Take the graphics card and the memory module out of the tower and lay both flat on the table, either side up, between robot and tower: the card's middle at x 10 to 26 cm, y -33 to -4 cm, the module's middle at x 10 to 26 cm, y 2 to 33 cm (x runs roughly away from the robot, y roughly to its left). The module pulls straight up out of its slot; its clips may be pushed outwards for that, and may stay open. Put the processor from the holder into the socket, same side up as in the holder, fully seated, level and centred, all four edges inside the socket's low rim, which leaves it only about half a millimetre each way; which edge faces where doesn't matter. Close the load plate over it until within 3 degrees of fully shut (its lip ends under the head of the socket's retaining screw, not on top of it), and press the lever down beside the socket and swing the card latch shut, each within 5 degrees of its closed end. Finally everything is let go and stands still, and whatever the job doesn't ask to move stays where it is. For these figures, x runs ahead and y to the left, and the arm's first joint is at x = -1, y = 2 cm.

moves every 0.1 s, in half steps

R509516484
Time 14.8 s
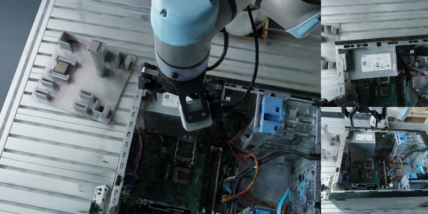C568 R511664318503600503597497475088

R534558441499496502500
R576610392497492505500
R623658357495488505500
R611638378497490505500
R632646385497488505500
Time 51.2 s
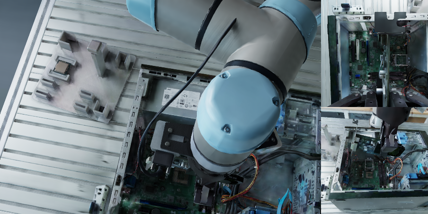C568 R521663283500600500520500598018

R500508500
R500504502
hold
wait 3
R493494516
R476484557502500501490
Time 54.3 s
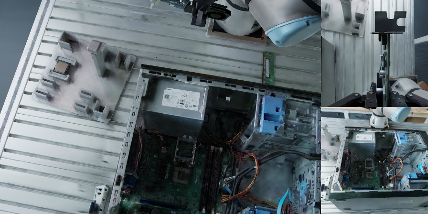C568 R521665371499597525518476595018

R475584489504500499490
R470632486508498500490
R475674489510498500490
R487702497513498501490
R503712505513498501490
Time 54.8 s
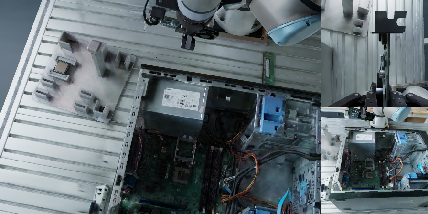C568 R518681370499596528517473595018

R520702516511498502490
R530674522511498502490
R532632521509498502490
R524586517
R517550510
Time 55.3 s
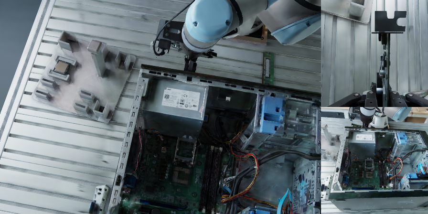C568 R521708372497594533517468593018

R510526506
R505512503
R502506501
hold
hold
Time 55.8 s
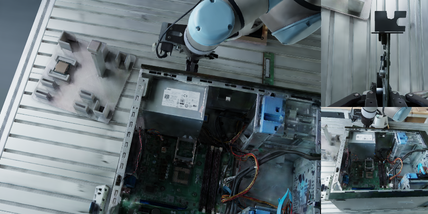C568 R522711373497594534517467593018

hold
R500502498
R500504498
R500506500
R500508500
R500508500
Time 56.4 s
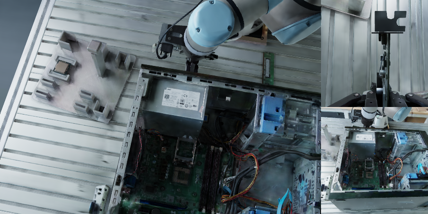C568 R522712373497594534516467593018

R500508500
R500506500
R500506500
R500508500
R500508500
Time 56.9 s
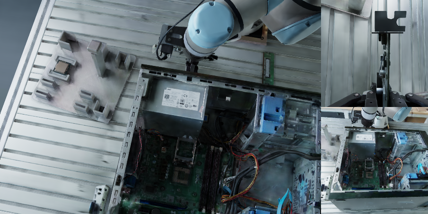C568 R522713373497594534516467593018

R500508500
R500508500
R500508500
R500508500
R500506500
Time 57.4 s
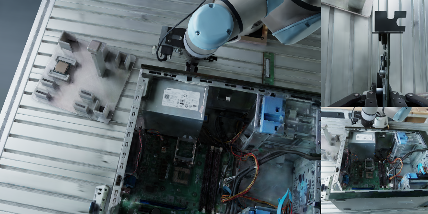C568 R522714373497594534516467593018

R500504500
hold
hold
hold
hold
R500504498498502499514
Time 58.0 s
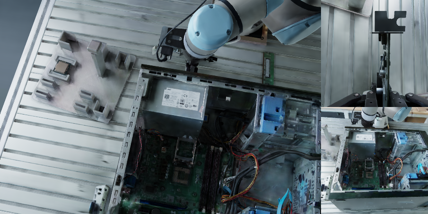C568 R522715373497594534516467593018

R499506494496502499511
R498508492493502497526
R498510490491502498526
R498512490489502498537
R497514488487502499534
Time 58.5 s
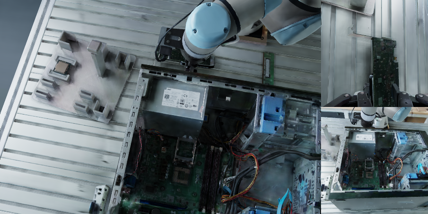C568 R521716372498595531517470594043

R497516488485502499540
R497516486484500500540
R498512490487500499527
R498508492492500500521
R499492496492502500500
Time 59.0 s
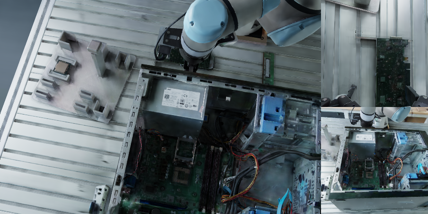C568 R521718370499597524517476596083

R498478499491502498494
R498466499491502498493
R498458500491502496493
R496460499491502498490
R496458501491504498474
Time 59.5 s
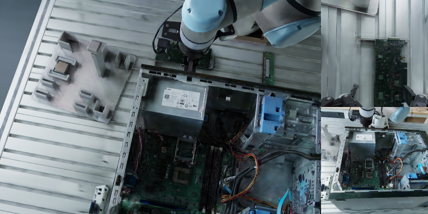C568 R521714370501598520518480596077

R495458503491506498475
R493454504491508496475
R493460504493506497478
R495470503495504497492
R494480501
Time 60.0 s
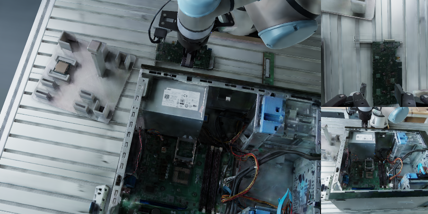C568 R521708371503599516520484597052

R496488501
R496492501
R498494500
R498496500
hold
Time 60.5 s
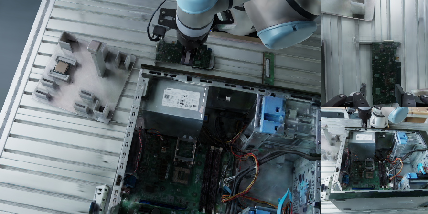C568 R520707371503599516521484597052

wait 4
R493486497499506502500
R481448496497520503500
R469398497493536506500
R466354502490550509500
R471332507488556509500
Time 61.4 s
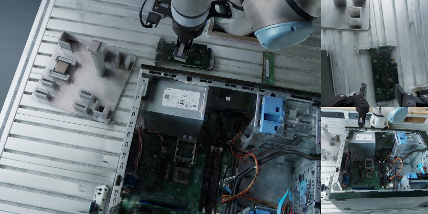C568 R517697370503599513533487594052

R481348508490550509500
R492390508493536506500
R499432504497524503500
R501464504499512502500
R500482502498506500500
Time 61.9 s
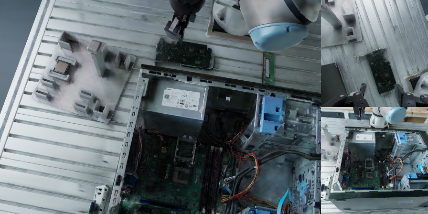C568 R515681371502600509549491587052

R500492500
hold
hold
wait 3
R496500499500502500500
R485494497500510502500
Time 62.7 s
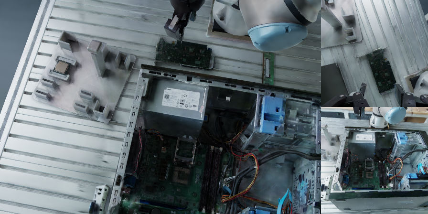C568 R515680371502600508550492586052

R464488494500522502500
R440478487499536502500
R412472483499550504500
R386468479497562505500
R361468477497574505500
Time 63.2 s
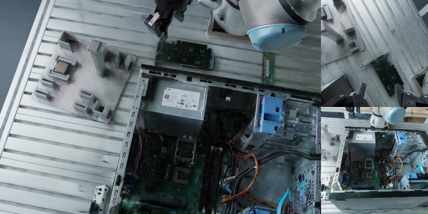C568 R505677369502600507566494574052

R338470476495584505500
R320478476495592505500
R306488477495596505500
R297500481495600505500
R291512485495600505500
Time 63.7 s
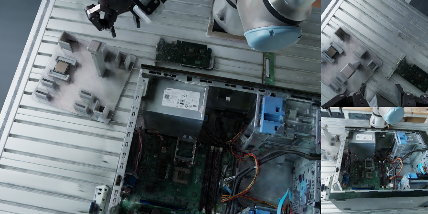C568 R482673366501600504591497541052

R292524489495598505500
R297534494495596505500
R310542497497590503500
R328546501497580503500
R351546502496570501500
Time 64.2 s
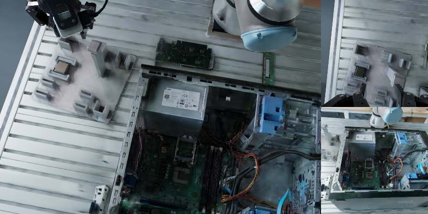C568 R449678365500600501599500488052

R380542503496556501500
R412534502498542500500
R443524503498526500500
R467516501500516500500
R484508502500508500500
